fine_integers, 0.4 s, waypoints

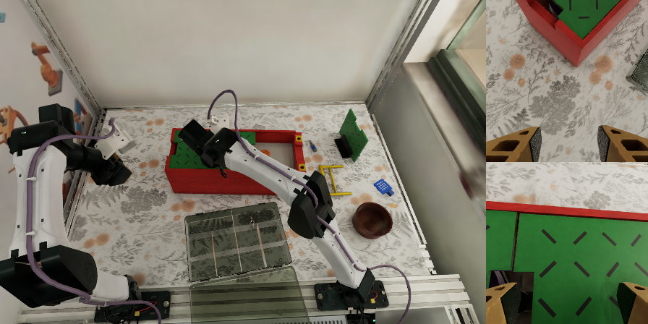R 422 36 166, 69 -17 -70, -9 -98 16, 69. L 300 306 248, 32 -38 -87, -77 -64 0, 41. Camera -102 16 879, 54 -3 -84, -5 -100 1
42208,3637,16623,27396,-328,11247,6919,30007,30618,24848,25768,-12062,6794,4109

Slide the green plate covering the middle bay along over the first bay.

41751,2222,15556,27462,-97,10844,7012,30010,30615,24871,25766,-12072,6824,4048
